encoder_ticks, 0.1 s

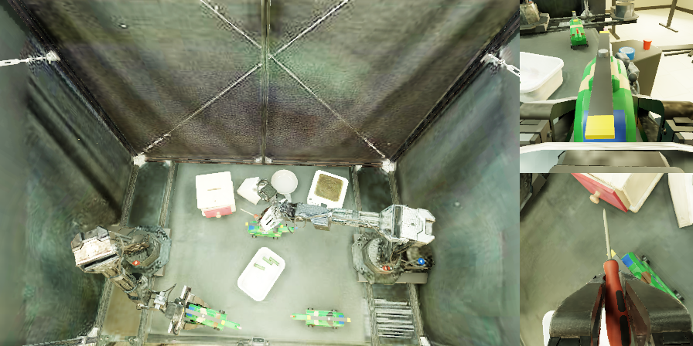R joints -14 2 21 4 24 31, 108 10 184, 13 65 -74, 71 -59 -39, 14. L joints -66 7 63 -61 -59 20, -231 188 96, -23 -91 -35, -97 25 -3, 52. Camera -216 -3 1244, 43 1 -90, 3 -100 0
1889,2073,2281,2089,2323,2401,14,1293,2131,2763,1354,1377,2272,52

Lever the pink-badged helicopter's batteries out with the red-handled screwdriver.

1908,2134,2201,1886,2330,2579,0,1263,2179,2778,1350,1355,2217,11
